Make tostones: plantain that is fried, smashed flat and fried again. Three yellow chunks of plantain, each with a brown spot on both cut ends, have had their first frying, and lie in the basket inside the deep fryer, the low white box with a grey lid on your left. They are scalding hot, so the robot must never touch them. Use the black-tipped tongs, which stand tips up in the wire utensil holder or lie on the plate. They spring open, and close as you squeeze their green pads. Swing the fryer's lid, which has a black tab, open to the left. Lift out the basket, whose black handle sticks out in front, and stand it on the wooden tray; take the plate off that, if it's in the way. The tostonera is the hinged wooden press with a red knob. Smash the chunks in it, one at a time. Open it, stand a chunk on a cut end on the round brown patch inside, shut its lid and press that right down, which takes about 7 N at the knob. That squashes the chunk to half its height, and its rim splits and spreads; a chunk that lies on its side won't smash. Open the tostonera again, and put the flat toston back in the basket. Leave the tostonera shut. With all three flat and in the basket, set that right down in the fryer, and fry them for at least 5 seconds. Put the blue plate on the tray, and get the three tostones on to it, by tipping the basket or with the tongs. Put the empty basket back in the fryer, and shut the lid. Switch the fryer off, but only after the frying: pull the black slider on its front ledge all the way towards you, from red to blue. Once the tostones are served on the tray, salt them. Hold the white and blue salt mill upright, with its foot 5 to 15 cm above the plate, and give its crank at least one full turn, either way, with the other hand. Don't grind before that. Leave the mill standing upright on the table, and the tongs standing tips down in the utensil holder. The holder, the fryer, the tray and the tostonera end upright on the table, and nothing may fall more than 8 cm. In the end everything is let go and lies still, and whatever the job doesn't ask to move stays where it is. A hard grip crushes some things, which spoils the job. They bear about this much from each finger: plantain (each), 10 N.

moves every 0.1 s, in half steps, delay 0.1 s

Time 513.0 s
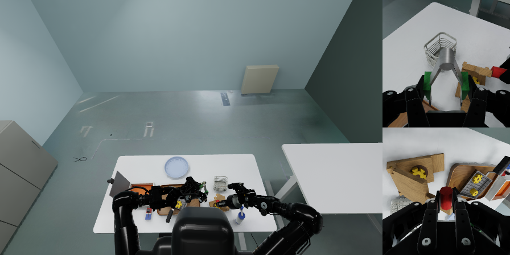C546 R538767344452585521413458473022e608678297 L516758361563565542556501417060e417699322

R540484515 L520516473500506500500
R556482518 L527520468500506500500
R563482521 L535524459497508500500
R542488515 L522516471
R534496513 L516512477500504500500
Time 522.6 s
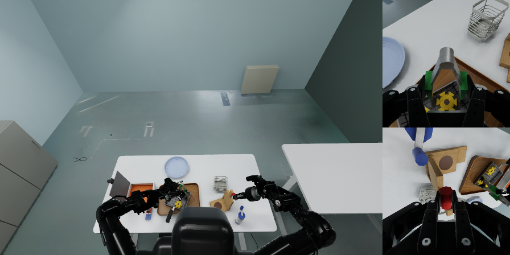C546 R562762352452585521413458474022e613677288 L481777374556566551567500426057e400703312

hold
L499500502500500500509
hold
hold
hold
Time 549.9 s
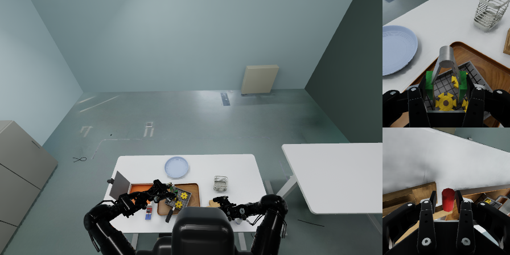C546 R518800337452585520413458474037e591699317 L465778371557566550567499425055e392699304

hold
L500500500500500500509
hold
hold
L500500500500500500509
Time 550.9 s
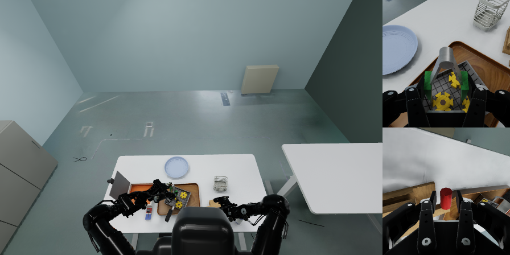C546 R520796335451585519414457472037e592696316 L465775370556566549567499425057e392697304

R507440516521482500500 L531456494514524502494
R492450516524476499500 L540472486516530503491
R486456517524474499500 L547480482517532504491
R483458517524474499500 L551484483517534504489
R483458517524474499500 L551484483517536504491
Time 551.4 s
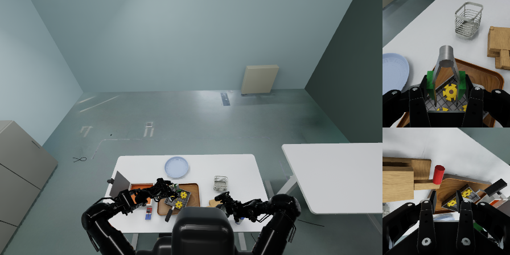C546 R519782338447581525422465448037e597685312 L474766368565562544547512413052e392694305

R483456517524474499500 L550484484517536504488
R485458518524474499500 L551482483519534503490
R485458518525474498505 L551482483519534503488
R483458517525474498505 L551484483517534504490
R482456516524474499505 L551484483517534504488
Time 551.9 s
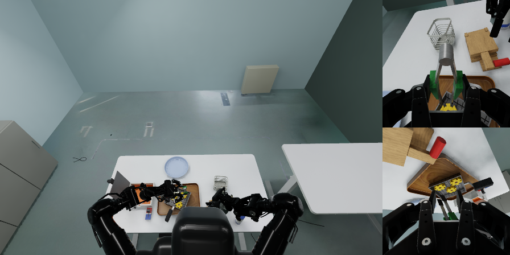C546 R514771342441576529438481424040e596680311 L486763363575558531518528406045e397693309

R485458518524474499500 L552484481517536504489
R485458518524474499500 L532490490510522503489
R483458520524476499500 L511496499504506501490
R483456520524476499500
R483454520526474501500
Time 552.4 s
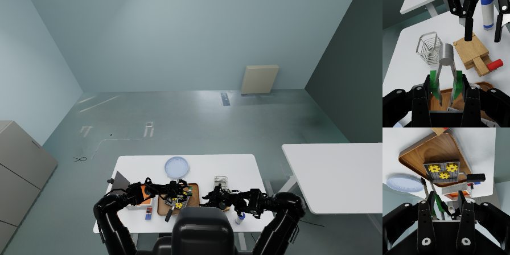C546 R509761346435570529459499409044e596675310 L494760361578558523499537407045e401692313

R482454521526474501500
R481454520526474501500
R479454519526474501500
R480456517524474499500
R479462519524476499505
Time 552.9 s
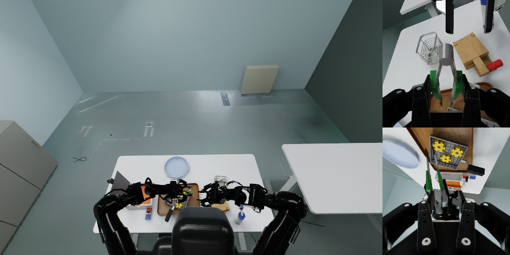C546 R504750350428564527482521404044e595671309 L494760361578558523499537407045e401692313

R476466519521478500505e493500505
R473482517516482500500e487506513
R470494517513488500500
R467510511506492499500
R468516510
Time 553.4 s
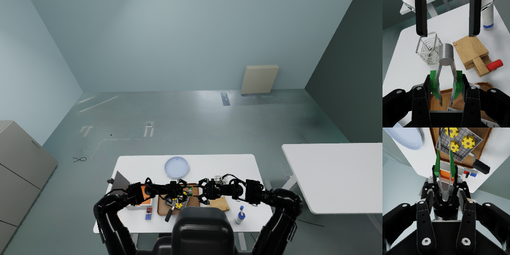C546 R498745354424560525498536407048e591671311 L494760361578558523499537407045e401692313

R474518507500498500500
R478514505
R483512504
R486510504
R487508503
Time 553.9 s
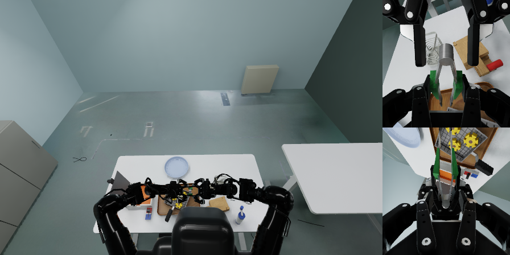C546 R492748356424560524499536407048e586673316 L494760361578558523499537407045e401692313

R487506503
R488508505
R489508504
R493504502500500500460
R497500500502500501460
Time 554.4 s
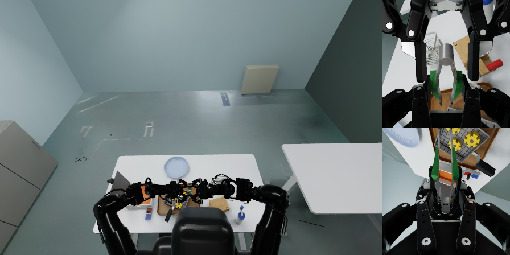C546 R489750356424560524499536407042e583675317 L494760361578558523499537407045e401692313

R500498503502500501464
R500500500500500500479
R500500500500500500479
R500500500500500500479
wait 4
L500500500500500500534
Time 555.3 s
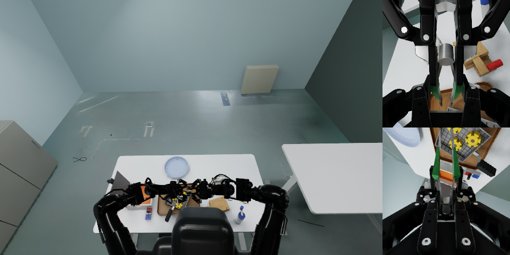C546 R489750357424560525499537407021e583675318 L494761361578558523499537407045e401692313

L500500500500500500534
L500500500500500500525
L500500500500500500506
hold
hold
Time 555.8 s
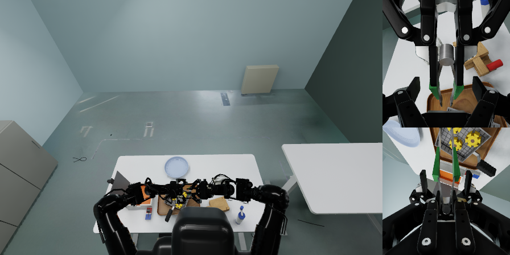C546 R489750357424560525499537407021e583675317 L494760361578558523499537407077e401692312

hold
L475484492498498499500
L450470485497496500500
L448468488
R522480505500510500490 L461490488496488502500
R545460509499522502490 L471508488492480501500
R555452515500524500490 L474514484490480502500
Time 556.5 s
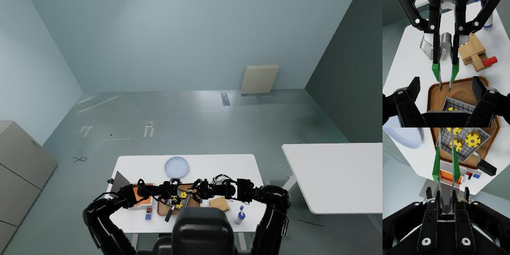C546 R492748357425560528494536407021e585673316 L485756358577558526505535406077e394688306

R557458522499528502490 L474524481487474503493
R561462530497534503490 L475532479485468503493
R541478519497522503490 L483526483487480503500
R537488521496520505490 L483524483487480503500
R548492530492530506490 L476530482486470504500
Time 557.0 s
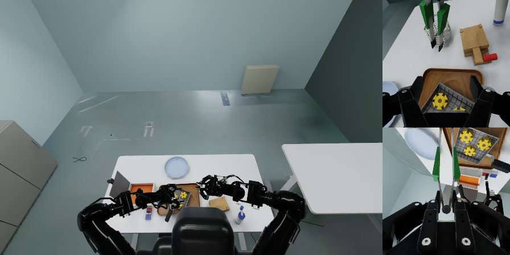C546 R504740362432559543472534410021e594669307 L480760355569562537526526407071e391688302

R556496536492536506490 L475536474485466503493
R553498536492534509490 L475538474483466502493
R551500535491534508490 L476538472482468503492
R553500536491534508490 L476536475482468503500
R550500537492534509490 L479534475483466502494
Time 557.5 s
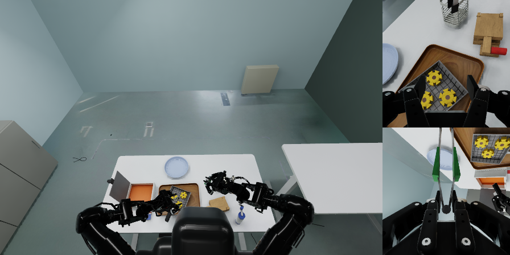C546 R517739371443559558444524421021e599670304 L473768351554569547554515417062e389691300

R554502538491536508490 L479536472483466502500
R553500536491534508490 L482536469482468503494
R550498537492534509490 L483534473483468502500
R551500535491534508490 L485532474483470502494
R551502535491534508490 L483534473483468502500
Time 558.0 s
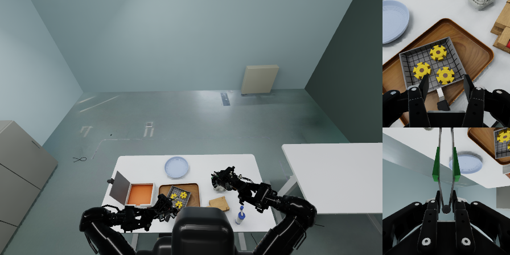C546 R531739380459560568420512441021e601671302 L467776346536578552578506437054e391695303

R530498523496520505490 L494520482492482501500
R526500519496516505490 L496510492496488505500
R529500522495520506490e503510503 L492514491493482502500
R530500523493520505490 L495508496495486503500
R518502513495512503490 L499506494496494502500
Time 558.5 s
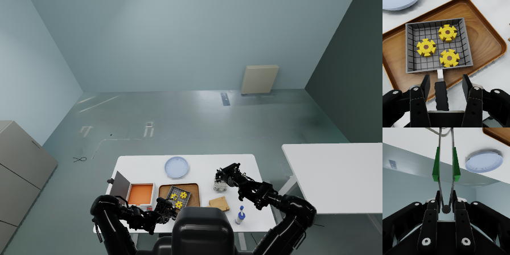C546 R540739387471562572409505459021e601672303 L462782342524583550590501455051e402686313

R514500512499510502490 L499508494496494502493
R514500512497510503490 L494510492494490501493e534484518
R514500512497510503490 L495510493496492502500e536484517
R512500510499508502490 L498506496499494502500
R511500509497508503490 L497508495497494500500
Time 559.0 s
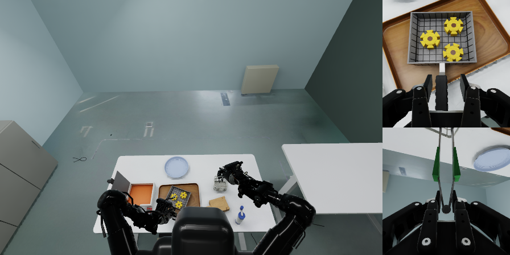C546 R544740389476564573405502468021e601672303 L461784340519585549593500463044e410683317

R512498510497508503490 L494510492494492501500e527490512
R512500510499508502490 L495510493496492502500e535486514
R508500506 L500504500
Re493490502 L501504498
Re494488501 Le510494503
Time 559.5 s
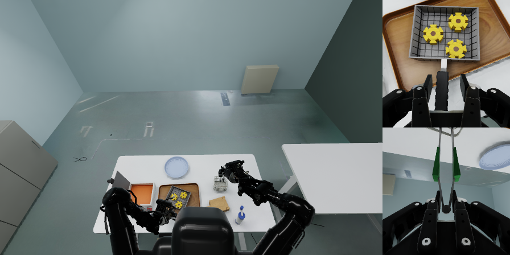C546 R547740391480564574404500473021e600672304 L460786339516586548595500468044e414681319

Le510494503
hold
hold
hold
R500530500 L498522499
R500560500 L499542502497504500500
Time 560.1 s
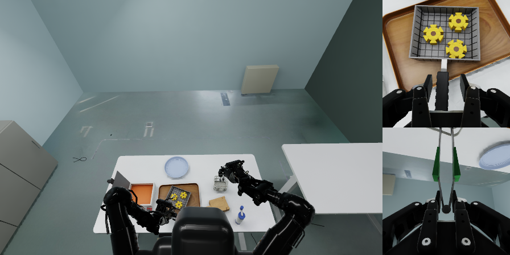C546 R546740392479564574404500473021e600672304 L460787340516586548595500468044e416682319

R502566494 L497542497
R499564494 L496542499500504500500e527522515
R500564497 L497544500e531526516
R501562496 L498540499499506502500
R500550497 L501522498
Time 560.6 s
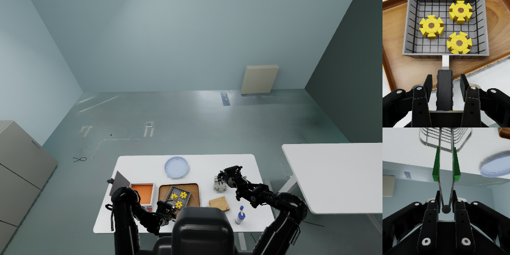C546 R546755392479564574404500473021e598678309 L460797341518586547594500465044e420688322

R500542497 L500508497
R500536497
R501528498
R500518500e489500509
R500516500e488498508
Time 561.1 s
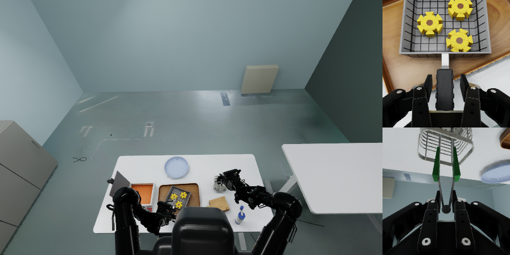C546 R547764391479564574404500473021e596682312 L460799341518587547593500464044e420689323

R497512500
R498514499 Le512496502
R501518498 Le513494503
R501516498 L503496503
R501512498
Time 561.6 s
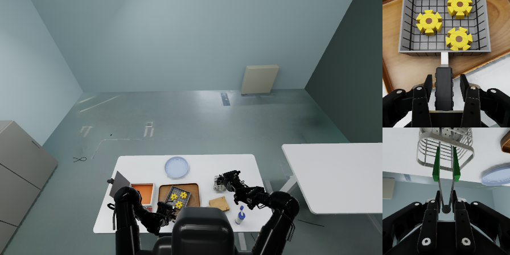C546 R546767391479564574404500473021e595683313 L460799340518587546593500464044e422689323

R501506498500500500540 L500500500500498500460
R501506498498500499540 L500500500500498500460
R503506497498500499532 L500500500500500500470
R501502498498500499512 L500500500500500500477
L500500500500500500477
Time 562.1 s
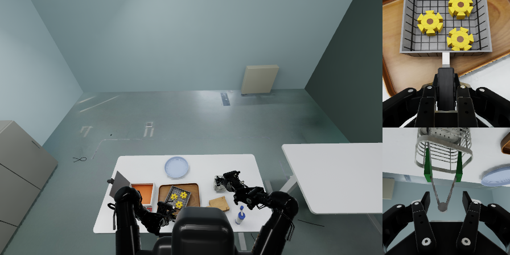C546 R546768391479564574404500473060e595683313 L459799340517587546593500465023e422688323

L500500500500500500477
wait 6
R513472466 L500452500
R525444430 L500404500
R541448432 L494400513
R548468446 L487420515504496498490
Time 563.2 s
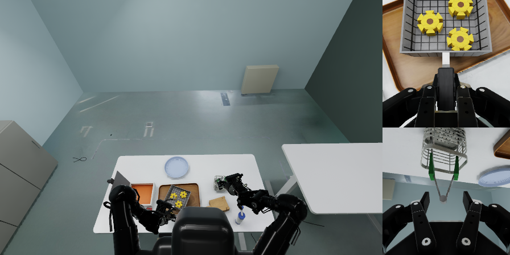C546 R549762382479565573404500473061e600679307 L459788339517588545593500464023e420679320

R552480450 L481434510503494500490
R533486470 L489458509e501454477
R534488471 L468482510503492497490e497470482
R543488458 L442492507503488500490
R555488450 L428492508502484501490
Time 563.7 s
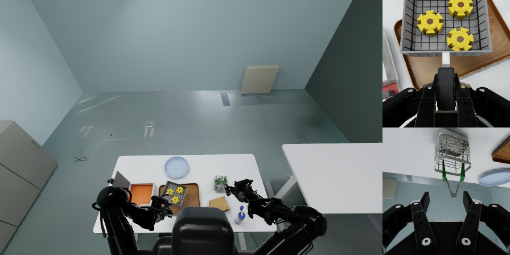C546 R559758371479565573404500472061e609676294 L453778340516587547595500469023e415667313

R537490468 L455494507501488498490
R516494490 L452496507501488498490
R503496500 L438498508501486498490
L423498511502482501490
L448496509502488501490
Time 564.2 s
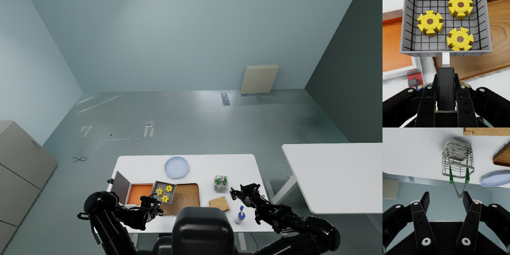C546 R565757366480565573404500473061e614676285 L438777341510587548598500480023e407665306

L450496507501488498490
L438498508501486498490
L421498510502482501490
L448496509503488500490
L448498509503488500490
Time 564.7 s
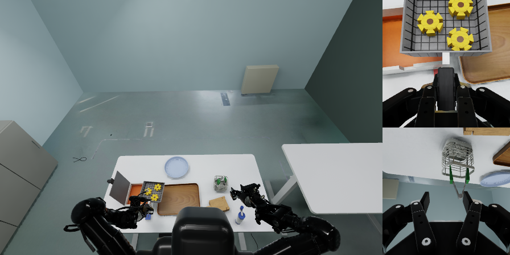C546 R565757366480565573404500473061e614676285 L423777342504587549600500491023e399664299

L437500507501486498490
L423500508502484501490
L453496510502490501490
L454506508
L442518507501496498490
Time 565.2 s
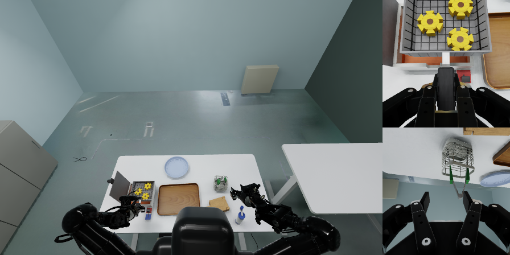C546 R565757366480565573404500473061e614676285 L409778343500587549600500500023e395664294

L452540501
L481556497
L498540493
L496538489
L500536500
